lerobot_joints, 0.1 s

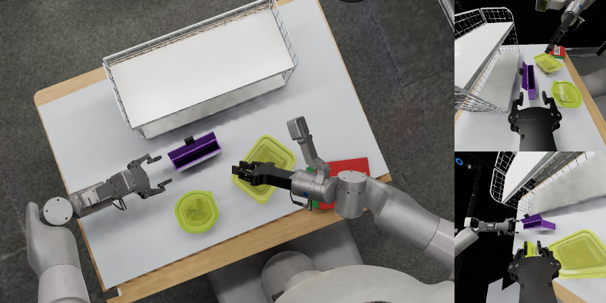R joints -14 25 -35 -107 69 20 -10, 324 32 156, 55 69 -47, 13 -63 -77, 27. L joints -45 44 86 -43 -53 -37 -66, 392 211 120, 4 -88 -47, -100 -5 0, 52. Camera 285 88 1378, 7 -3 -100, -38 -92 0
{"right_j1.pos": -14.3, "right_j2.pos": 24.5, "right_j3.pos": -35.2, "right_j4.pos": -107.4, "right_j5.pos": 69.3, "right_j6.pos": 20.4, "right_j7.pos": -10.2, "right_grip.pos": 38, "left_j1.pos": -44.7, "left_j2.pos": 44.1, "left_j3.pos": 86.4, "left_j4.pos": -43.0, "left_j5.pos": -53.4, "left_j6.pos": -36.8, "left_j7.pos": -66.2, "left_grip.pos": 73}

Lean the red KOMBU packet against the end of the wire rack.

{"right_j1.pos": -19.7, "right_j2.pos": 26.9, "right_j3.pos": -32.5, "right_j4.pos": -107.2, "right_j5.pos": 72.6, "right_j6.pos": 17.7, "right_j7.pos": -5.4, "right_grip.pos": 38, "left_j1.pos": -44.7, "left_j2.pos": 44.1, "left_j3.pos": 86.4, "left_j4.pos": -43.0, "left_j5.pos": -53.4, "left_j6.pos": -36.8, "left_j7.pos": -66.2, "left_grip.pos": 74}
